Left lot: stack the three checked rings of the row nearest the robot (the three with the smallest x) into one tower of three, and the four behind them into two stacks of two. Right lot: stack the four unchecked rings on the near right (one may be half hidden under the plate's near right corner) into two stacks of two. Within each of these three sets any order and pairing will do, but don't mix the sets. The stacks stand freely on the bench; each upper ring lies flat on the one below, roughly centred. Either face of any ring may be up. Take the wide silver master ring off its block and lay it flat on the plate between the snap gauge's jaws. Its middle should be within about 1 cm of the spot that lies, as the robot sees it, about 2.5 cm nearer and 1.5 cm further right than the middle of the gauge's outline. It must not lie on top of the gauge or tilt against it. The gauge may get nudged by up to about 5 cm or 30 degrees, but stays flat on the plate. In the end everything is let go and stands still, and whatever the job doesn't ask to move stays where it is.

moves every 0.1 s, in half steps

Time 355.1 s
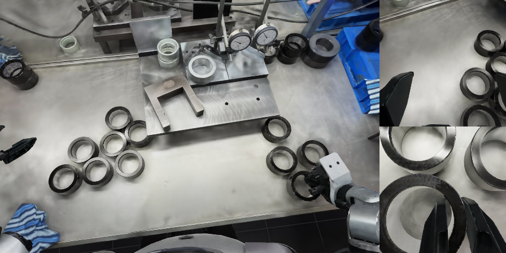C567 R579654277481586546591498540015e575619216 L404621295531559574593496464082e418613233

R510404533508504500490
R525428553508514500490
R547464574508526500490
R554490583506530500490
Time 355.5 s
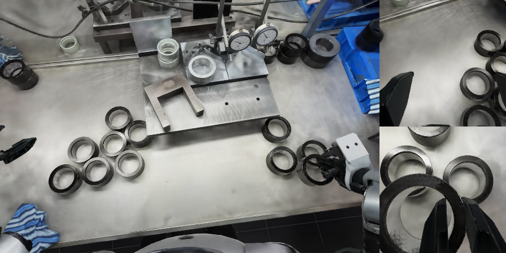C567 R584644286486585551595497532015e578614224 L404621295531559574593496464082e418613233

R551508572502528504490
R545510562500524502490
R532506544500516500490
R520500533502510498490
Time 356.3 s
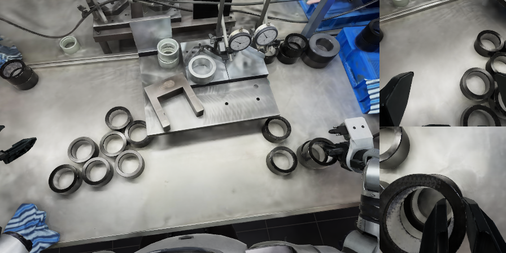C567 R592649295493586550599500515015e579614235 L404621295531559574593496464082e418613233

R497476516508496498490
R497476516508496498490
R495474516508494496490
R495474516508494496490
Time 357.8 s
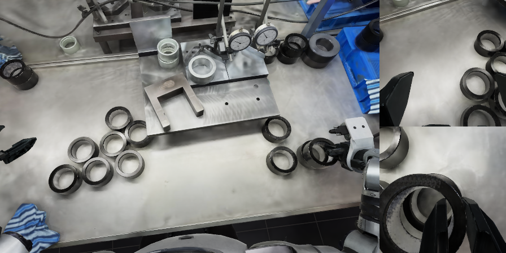C567 R592649295493586550599499515015e579614235 L404621295531559574593496464082e418613233

R495476516508496498490
R495476516508496498490
R493476516508496498490
R493476516508496498490
R497486526510494500490
R498496536510492500490
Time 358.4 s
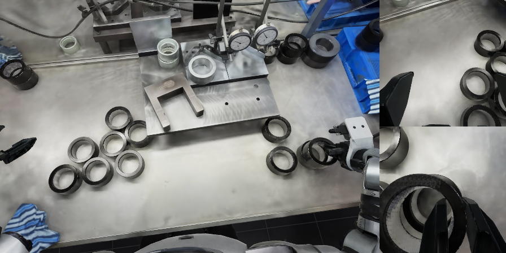C567 R592650296492586550599500515015e578614236 L404621295531559574593496464082e418613233

R500506532508492502490
R501512520506496500490
R502512508502498500490
R502508504502498498490
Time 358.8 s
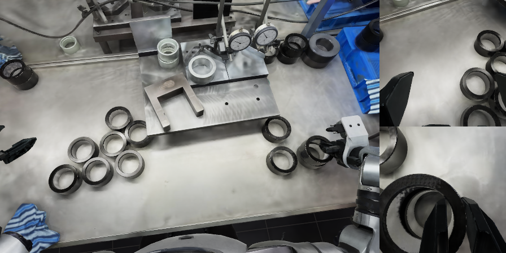C567 R592653298489585551598502517015e578615237 L404621295531559574593496464082e418613233

R502508500500500498516
R500506500500500498516
R500506498498502500514
R502494504
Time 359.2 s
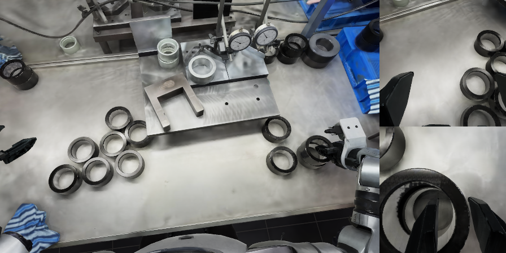C567 R592655297489586550599503517030e578616237 L404621295531559574593496464082e418613233

R502476498
R504456490
R505424484
R503402486506498498500
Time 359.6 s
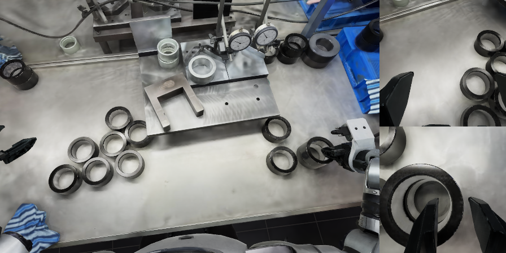C567 R594649294491587548599502516031e579613236 L404621295531559574593496464082e418613233

R462418508506482498500
R423446528508468500500
R390486541506456502500
R382512540502452500500
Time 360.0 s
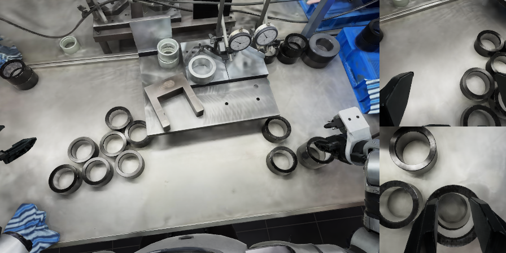C567 R582642298482586548594501533031e579609237 L404621295531559574593496464082e418613233

R384528537500452500500
R388536531498454500500
R407532526498460500500
R421526522500466498500
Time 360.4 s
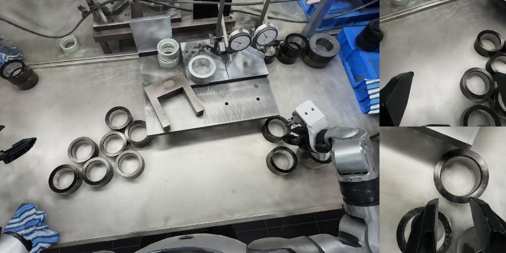C567 R564647304470586542583501556031e577612244 L404621295531559574593496464082e418613233

R447518516500476498500
R461510510502484498500
R482500509502492498500
R490494508504496500500
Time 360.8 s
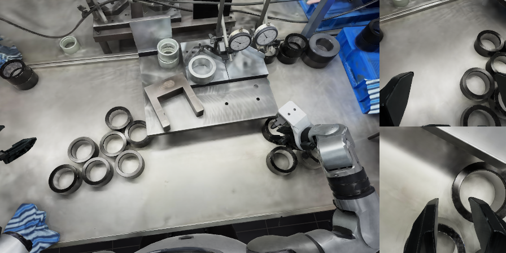C567 R558651305467587537577502563031e576614247 L404621295531559574593496464082e418613233

R498490508
R500488508
R500486508
R500486508
R500486508
R500488508
R500488508
R500486508
R500488508
R500488508
R500486508
R499502518508498498500
R499518530510498498500
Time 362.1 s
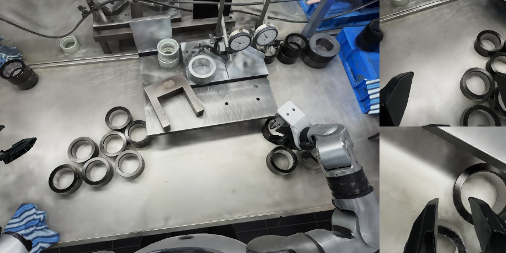C567 R557652306466586538577503564031e576615247 L404621295531559574593496464082e418613233

R496532534508500496500
R494536532508500496500
R495530526506500496500
R495520522506500498500
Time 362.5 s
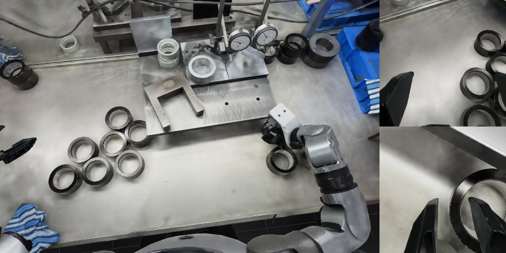C567 R556660309466586539577502564031e574619249 L404621295531559574593496464082e418613233

R497502518506500498469
R499494514506500498469
R499486512506498498482
R500488510504498498485
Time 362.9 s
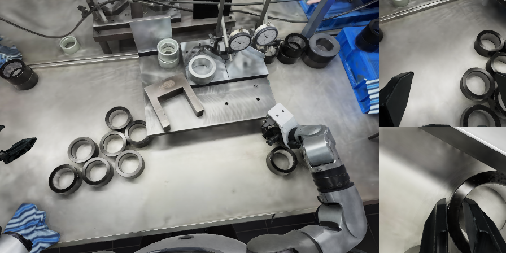C567 R556661310467586539577501564015e574620249 L404621295531559574593496464082e418613233

R514468511510498498485
R527450513516498497485
R542440506516498497490
R546432504516496499490
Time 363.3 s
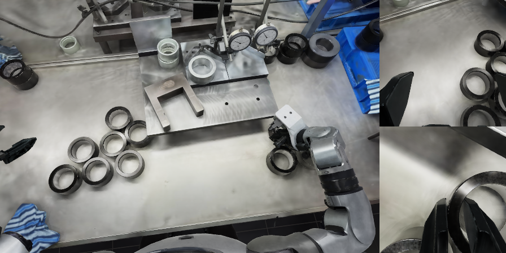C567 R561659307468587539577500563015e575617247 L404621295531559574593496464082e418613233

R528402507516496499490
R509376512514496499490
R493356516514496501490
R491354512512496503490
